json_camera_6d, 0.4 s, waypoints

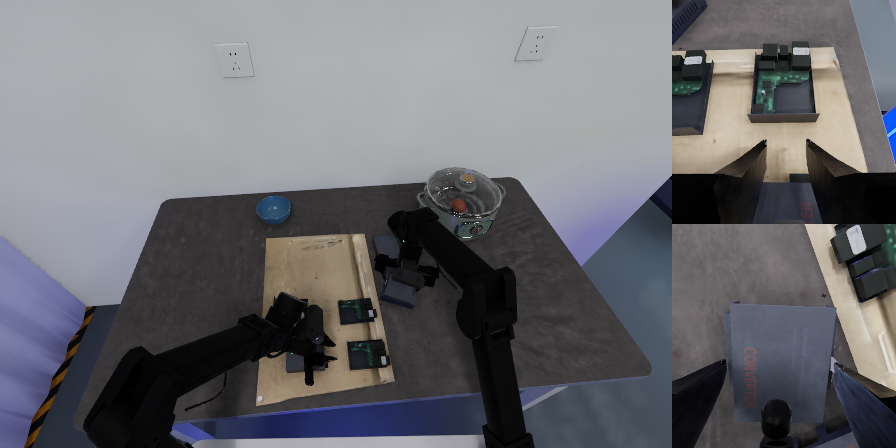R 187 168 905, -3 73 68, -94 -26 23, 86. L -11 315 780, 70 44 56, 7 74 -67, 31. Camera 837, -1 -67 -74
{"right": {"position": [0.187, 0.168, 0.905], "rotation": [-0.346, 0.630, -0.695, -0.938, -0.257, 0.233], "gripper": 0.086}, "left": {"position": [-0.011, 0.315, 0.780], "rotation": [0.710, -0.508, -0.488, 0.070, 0.741, -0.668], "gripper": 0.031}}

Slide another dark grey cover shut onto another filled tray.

{"right": {"position": [0.187, 0.169, 0.906], "rotation": [-0.351, 0.632, -0.692, -0.936, -0.261, 0.236], "gripper": 0.033}, "left": {"position": [-0.011, 0.315, 0.780], "rotation": [0.709, -0.507, -0.490, 0.069, 0.741, -0.668], "gripper": 0.030}}
